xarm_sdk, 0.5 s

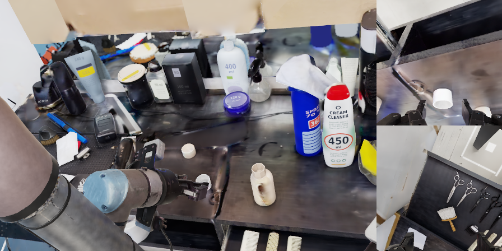R 348 -208 364, 35 1 -94, -65 72 -23, 88. L 568 356 43, 70 0 -71, 0 100 0, 54. Camera 87 -176 844, 53 54 -66, 54 -81 -23
right.set_servo_cartesian([348.3, -207.9, 364.2, -166.2, 14.9, -134.4])
right.set_gripper_position(850)
left.set_servo_cartesian([567.7, 356.2, 42.9, 180.0, 44.7, 179.8])
left.set_gripper_position(527)

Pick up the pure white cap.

right.set_servo_cartesian([357.4, -181.6, 354.4, -164.8, 18.3, -128.4])
left.set_servo_cartesian([589.0, 354.8, 22.7, 180.0, 44.7, 179.8])
left.set_gripper_position(524)
